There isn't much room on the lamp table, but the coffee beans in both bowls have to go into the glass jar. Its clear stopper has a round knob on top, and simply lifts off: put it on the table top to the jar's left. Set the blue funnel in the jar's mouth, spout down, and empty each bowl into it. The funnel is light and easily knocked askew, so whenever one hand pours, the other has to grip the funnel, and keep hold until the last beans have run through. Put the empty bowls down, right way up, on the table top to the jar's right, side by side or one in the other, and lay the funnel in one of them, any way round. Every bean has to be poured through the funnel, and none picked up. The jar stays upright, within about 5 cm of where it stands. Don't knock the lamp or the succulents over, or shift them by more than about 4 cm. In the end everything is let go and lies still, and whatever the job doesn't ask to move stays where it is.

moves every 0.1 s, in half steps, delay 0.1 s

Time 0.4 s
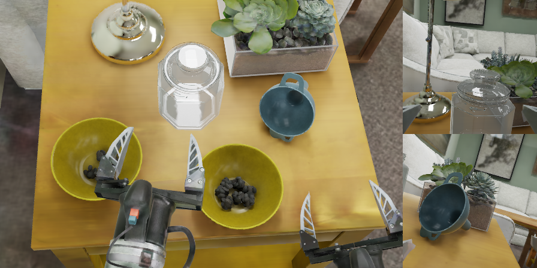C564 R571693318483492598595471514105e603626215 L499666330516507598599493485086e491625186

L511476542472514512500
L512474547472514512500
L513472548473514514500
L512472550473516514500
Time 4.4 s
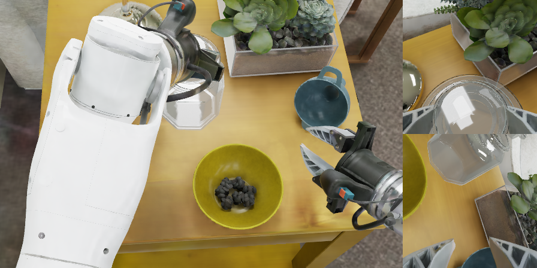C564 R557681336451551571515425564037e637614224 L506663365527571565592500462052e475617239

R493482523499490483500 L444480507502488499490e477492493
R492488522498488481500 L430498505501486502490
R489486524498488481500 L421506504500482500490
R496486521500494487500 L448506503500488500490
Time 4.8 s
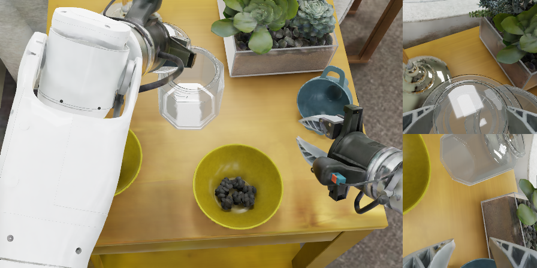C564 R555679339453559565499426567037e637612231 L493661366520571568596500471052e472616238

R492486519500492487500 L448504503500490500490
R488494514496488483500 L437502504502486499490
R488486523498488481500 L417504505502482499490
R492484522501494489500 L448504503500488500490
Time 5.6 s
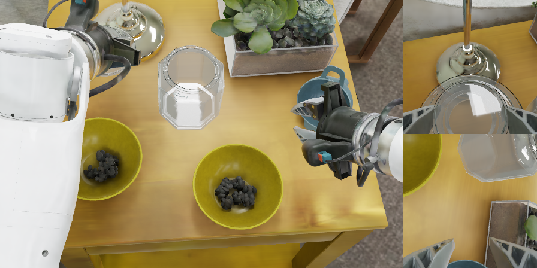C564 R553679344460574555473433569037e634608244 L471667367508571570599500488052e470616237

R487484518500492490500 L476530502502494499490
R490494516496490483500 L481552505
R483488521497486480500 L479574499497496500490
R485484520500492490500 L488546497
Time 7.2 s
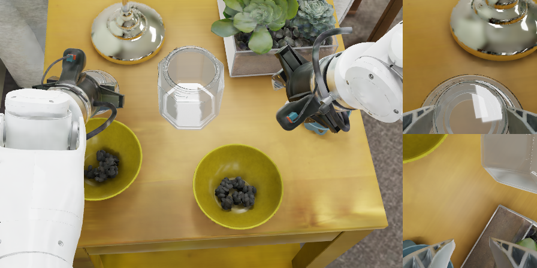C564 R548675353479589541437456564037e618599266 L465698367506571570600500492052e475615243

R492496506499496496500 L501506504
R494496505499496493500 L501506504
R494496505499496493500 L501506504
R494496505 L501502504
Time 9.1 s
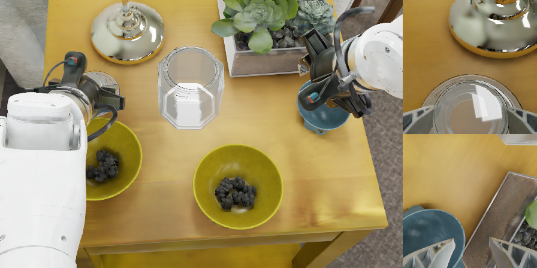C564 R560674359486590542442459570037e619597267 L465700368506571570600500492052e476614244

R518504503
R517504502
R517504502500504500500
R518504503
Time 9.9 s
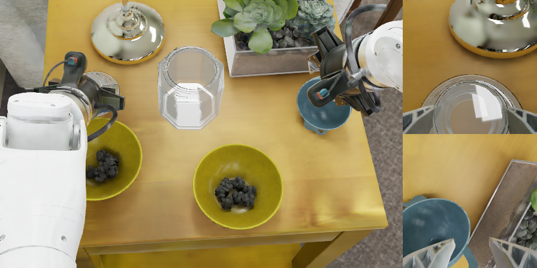C564 R564674360487590542444459572037e621597267 L465700368506571570600500492052e476614244

R504502499
R504502499
R504502499
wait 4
R502518512499502498500 L500500500500500500530
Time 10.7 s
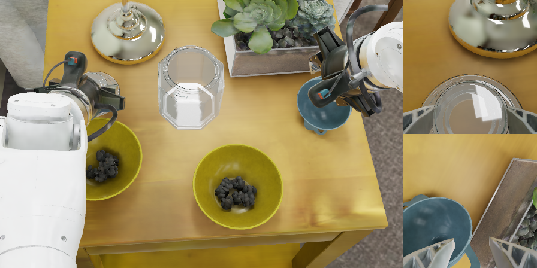C564 R564675360488590542445459572037e619597267 L465700368506571570600500492052e476614244

R500538523496502495500 L500500500500500500530
R494546528 L500500500500500500525
R484544528498498497500 L500502500500500500506
R486542524 L498476488
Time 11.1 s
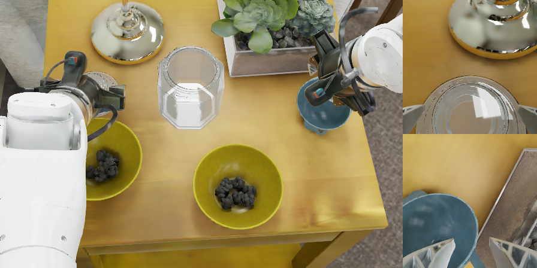C564 R566684365491591540445462574037e613597269 L466700368506571570600500492079e475615243

R485538522 L498452478
R484530518 L500444464502498499461
R487524513 L507450451499496496461
R486520511 L514456450498496494474
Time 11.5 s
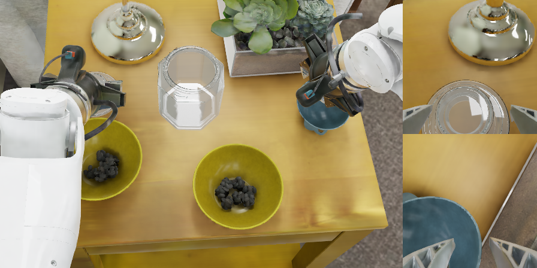C564 R565691368491591540445463574037e604596271 L468689362507571570600497493048e474619234

R489510506500498500464 L523476448497494493493
R490500503500498500464 L536494443496492488500
R493494503500498500478 L547506437493492485500
R494496502 L530508458494494489500
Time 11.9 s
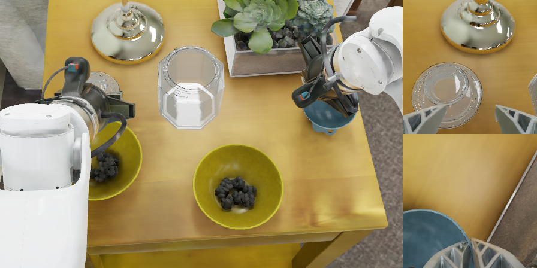C564 R564693369491592539444463574005e601596272 L474686351509573568599490498041e475623223

R494496502 L528504462496494488500
R493496501 L537502450494492487500
R494498502 L547506440493492485500
L532508459497494490500
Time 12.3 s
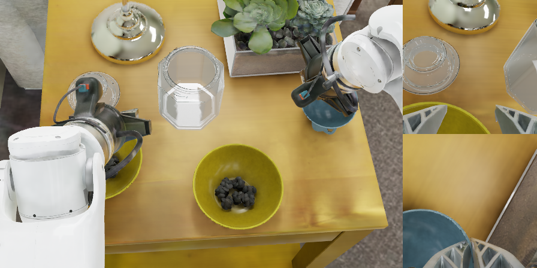C564 R564693369491592539444463574005e600595272 L482686342513574566598481503041e480625216

L527506460497494490500
L537504450494492487500e515506458
L547504440493490485500e520504451
L530506458494496492500
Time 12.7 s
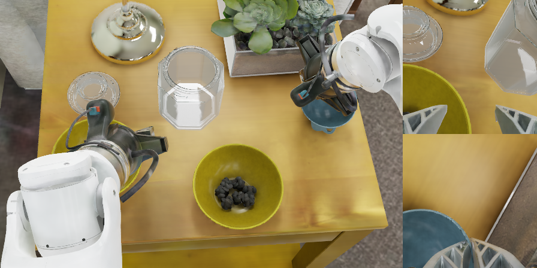C564 R564693369491592539444463574005e600595272 L489686334515575565596473509041e485627208

L533506458494496489500
L538504452494492487500
L548506438493492485500
L530506458494494489500e511498466
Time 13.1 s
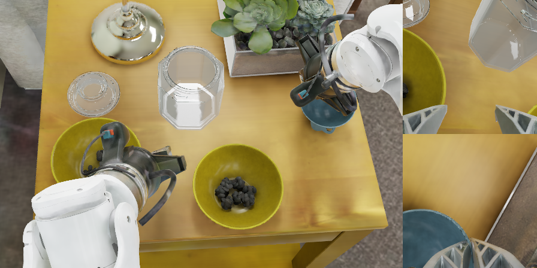C564 R564693369491592539444463574005e601595272 L497687324520576563593465513041e490628201

R501482494 L527504460494494489500e505496465
R501466492 L534504450494494489500
R507462492 L546506443494492487500
R508454488501506504496 L543508442493492485500
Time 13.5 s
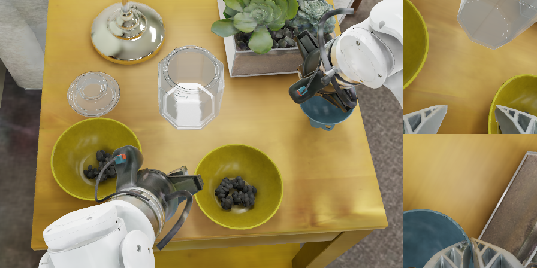C564 R562687368491591539443463573005e605595272 L504687316523576561589458519041e494627193

R502440486499510508496 L539506446493492485500e509488454
R504460492498508507496 L521504465495494494500e486490470
R496466498497514512496 L506506482
R486458496493522521496 L500502497
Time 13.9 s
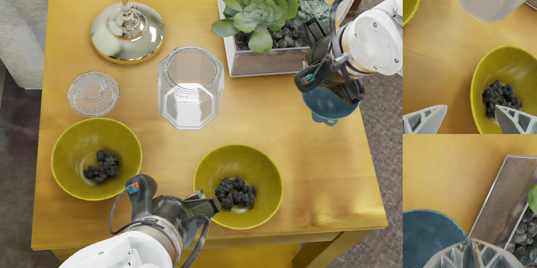C564 R561678366488591539451460578005e611595271 L509687309525576560585453524041e496625187

R476452499493526526496
R479456499493528526496 Le463496499
R478460495493526526496 Le455494498
R478460495493526526496 L496504495
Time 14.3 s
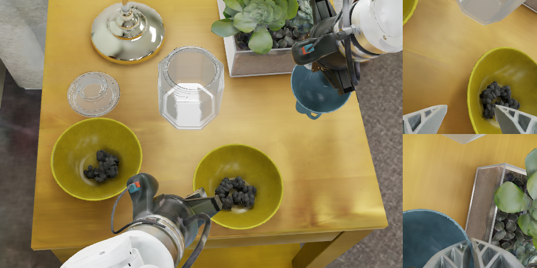C564 R555667366477590538475457587005e612595270 L509687309525576560585454524041e493625186

R478462495493526526496 L503502498
R476460496493526526496
R475464497493526526496 Le454492501
R470466498493526526496 Le446490502
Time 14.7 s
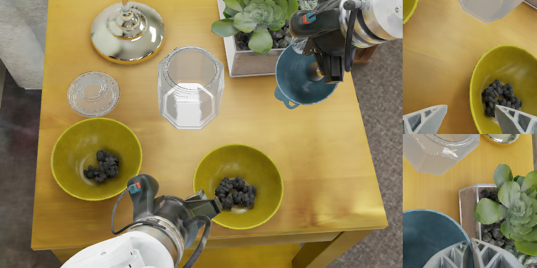C564 R550658366468586539500459591005e612597269 L510687309525576560584452524041e490625186

R465470497491526527496 L498504497
R460472498491526527496
R458476502493524526496
R453478502493524526496 Le457490504
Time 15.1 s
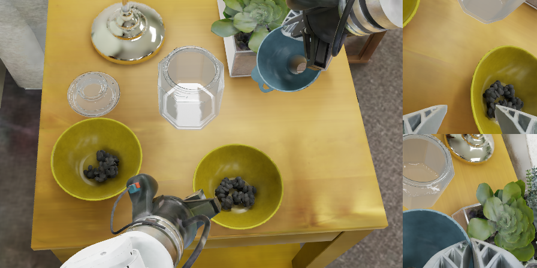C564 R543651367460581542525465590005e610600268 L510688309525576560585453524041e485624186

R451482503491526527496 Le450488504
R447484504491524527496 L496502498
R444490507491524527496
R442492508491526527496
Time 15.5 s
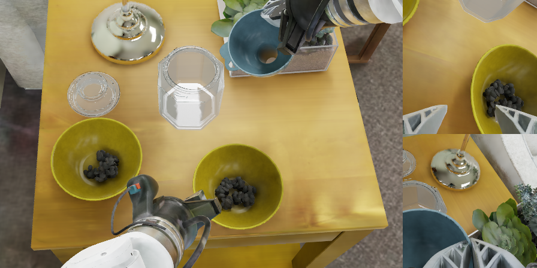C564 R534646370453575547547476585005e602603266 L509688309525576559585454524041e480622187

R440496505490526529496 Le465490505
R441498503491522527496 Le464488506
R459502500494514518496
R468502498494510515496
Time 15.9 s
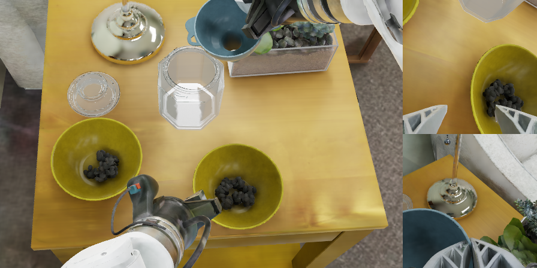C564 R524645372449568552563489577005e593606263 L509688309525576559585454524041e477621187

R471500502496512514496
R473502501494512512496 Le475492504
R475502497494510512496 Le474490506
R483502498496506508496
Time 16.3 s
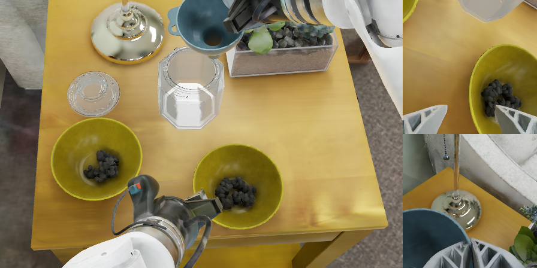C564 R519644374447565555570496572005e588606262 L509688309525576559585454524041e475621188

R488504497497504505496
R489504499497506505496e478502492
R488502502496506508496e477502490
R485504497496506508496
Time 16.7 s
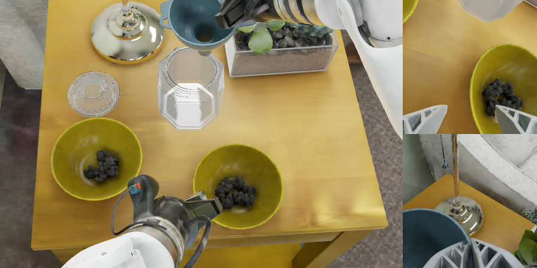C564 R517643374447564556572500569005e585607261 L510688309525576559585453524041e474620188

R486502498497506505496 Le483494504
R490504498 Le483494504
R496504498
hold
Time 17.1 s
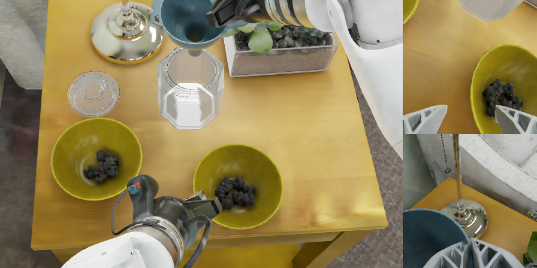C564 R515644374447563556574502567005e582607260 L509688309525576559585454524041e472620189

hold
hold
R504520499494506505496 L506516511
R506540501488510507496 L509532521
R505560496485510507496 L512538528500502497500
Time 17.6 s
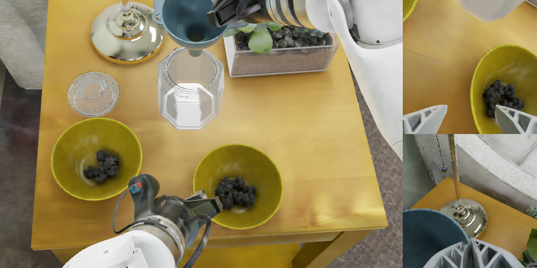C564 R516647375447564556576507564005e581606260 L510691311525577559585454524041e473621191

R501566494486510508496 L517538530
R498564497491508507496 L511538530
R496564495494502502496 L514534527
R498560494 L513530526
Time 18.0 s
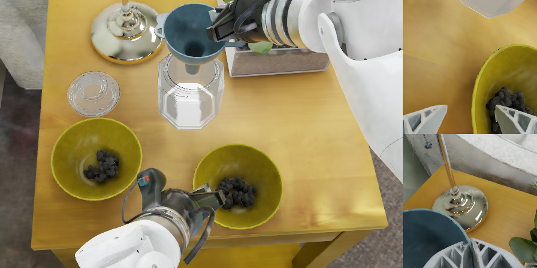C564 R516660374448566554579514560005e579606260 L513698316526576559585453523041e474623197

R500552500 L513528526
R500538500 L507518515500500500460
R499530498e512496508 L505506506500500500460
R498524501e512496508 L501500502500500500474
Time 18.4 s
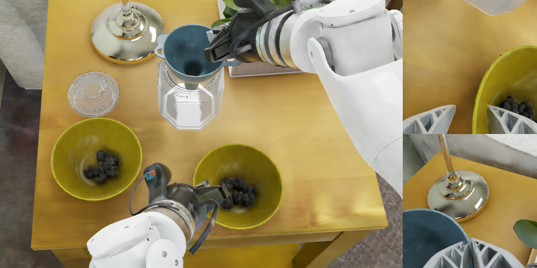C564 R515669374447566554579515560005e579605261 L514702319526576559585453523007e476624201

R510528502 L503500500500500500493
R512518503 L499502498498500501495
R506504501 L499502498498500501495
R504500502 L498478497500498500495
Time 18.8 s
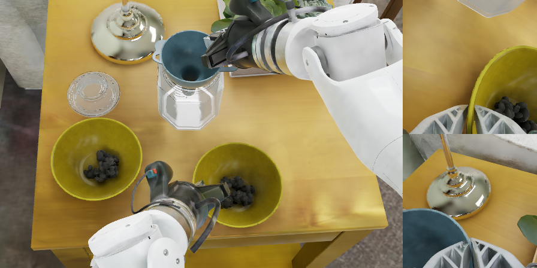C564 R516672374447566554579514560005e580604262 L514701320526576560585452523006e476624201

R504502502 L495454497
R504502502 L484436500
R504500502 L473430504501498502496
R504500502 L471446505
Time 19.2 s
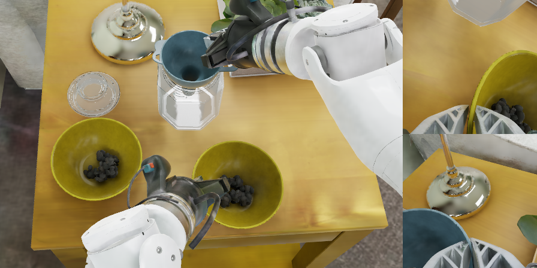C564 R516672374447566554579514560005e580604262 L511692319525577559585453525005e475623199

L468450505503496500496
L457448501
L451446503502496503496
L451444506502494503496e463482496
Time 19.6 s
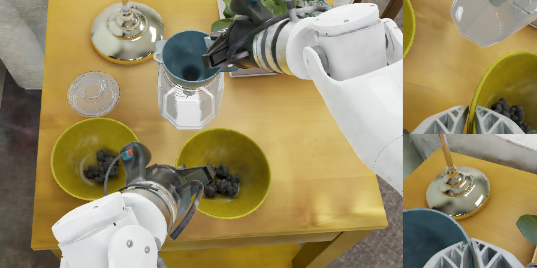C564 R516672374447566554579514560005e581604262 L504682319523577560585454527005e472622197

Re512502503 L453442505e456478499
Re512502503 L448444506502496503496
R506502501 L449446510504494505496
L452446513502494503496e461478508
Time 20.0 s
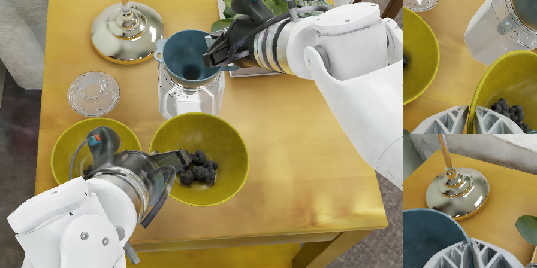C564 R517672375448566554579514560005e582604262 L495672320520577561584455530005e466619197

R496500498 L453448515e449472513
R496500498 L445450524502494506496
L444452532502492506496
L452452533504494502496e464476526
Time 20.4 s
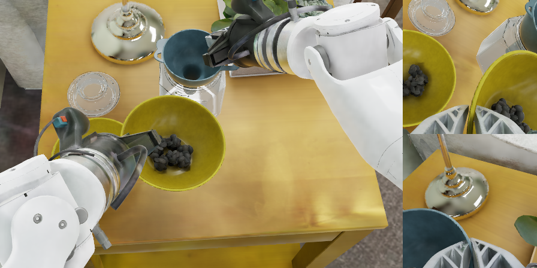C564 R516672374447566554579514560005e582604263 L485663323515577562584457534005e459615200

L450458540505492503496e458472531
L444466545502492506496
L454470545501492504496
L458474549504492505496
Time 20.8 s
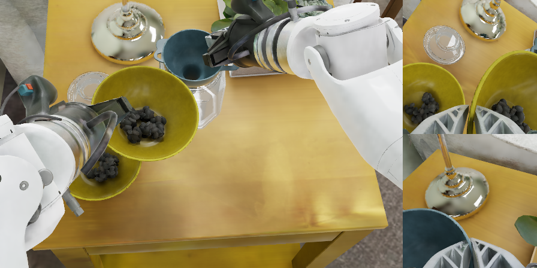C564 R516672374447566554579514560005e582604263 L474657331509577563582458538005e455612207

L466482547502494503496e481484541
L473486542501494502496e480482536
L475484536502494503496
Re511502501 L486488524
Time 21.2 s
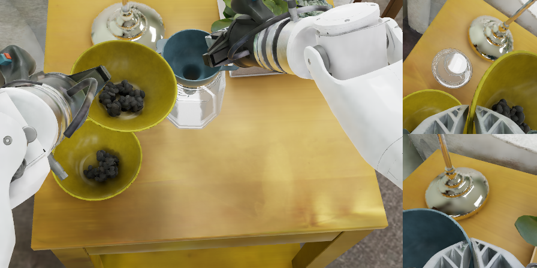C564 R516672374447566554579514560005e582604263 L468655339505576564581459542005e453610214

Re512502503 L489492519
R506502501 L489496519501498502496
L491496517
L495494517e490488513
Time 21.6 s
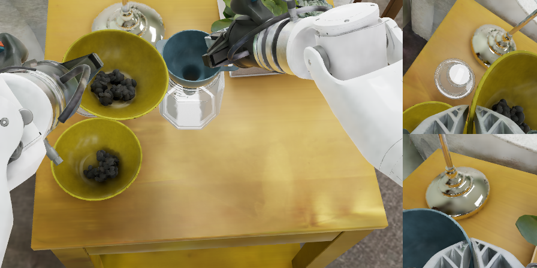C564 R516672374447566554579514560005e583604263 L466655342503576565581460543005e452609217

L496494514500498500496e489488512
L493494513
L496494514
L494494512503498500496
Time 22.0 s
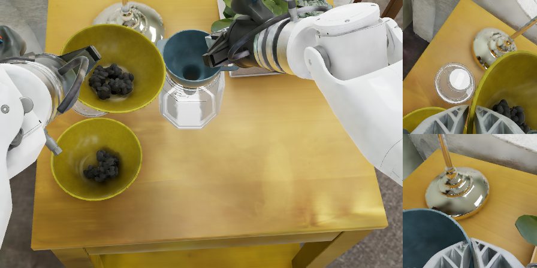C564 R516672374447566554579514560005e583604263 L465655344502577564581461544005e452608219

L498494510
L501496504
L502496503
L502496503
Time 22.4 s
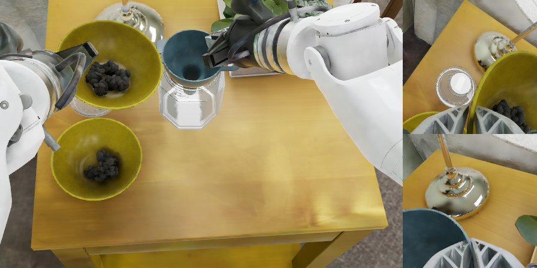C564 R516672374447566554579514560005e583604263 L464654345502576565580460544005e452608219

L502496503
L502496503
L502498503
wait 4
L504494515502496509496
L508488529505492516496
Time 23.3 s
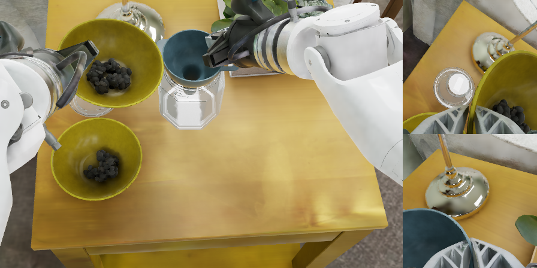C564 R516672374447566554579514560005e583604263 L463654346498576565581463546005e453609222

L522478549507490522496
L526472561508488527496
L534468562511492530496
L534470555511496532496
